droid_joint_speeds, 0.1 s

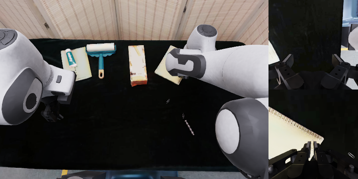R joints -1 25 4 -120 1 146 45, 583 -217 68, 1 3 -100, -100 -4 -1, 7. L joints -1 -40 1 -154 1 111 45, 317 255 289, -6 1 -100, -100 0 6, 85. Camera 152 -9 867, 38 3 -92, 7 -100 -1

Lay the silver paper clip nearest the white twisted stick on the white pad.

[0.05, 0.11, 0.00, 0.11, -0.05, -0.01, -0.03, 1.00, 0.00, 0.00, 0.00, 0.00, 0.00, 0.00, 0.00, 0.00]
